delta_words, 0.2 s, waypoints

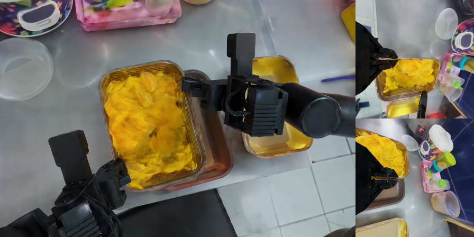R 137 686 260, -38 80 46, 92 30 24, 5. L -21 690 58, 17 89 43, 93 -29 23, 5. Camera 861, 16 96 24, 99 -17 0

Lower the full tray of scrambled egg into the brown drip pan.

R right 17 down 5 away 2 tipaway 0 close 5 L right 19 down 1 away 2 tipnear 1 close 5
